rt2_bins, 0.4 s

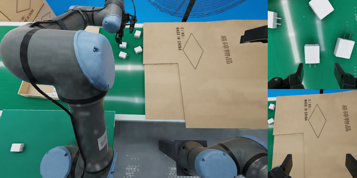R 370 -345 423, 48 -1 -88, -3 -100 -1, 87. L 682 99 22, -1 0 -100, -99 15 1, 54. Camera 109 4 760, 31 1 -95, 2 -100 -1

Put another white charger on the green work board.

0 128 128 128 128 128 128 0 131 126 122 128 128 128 99
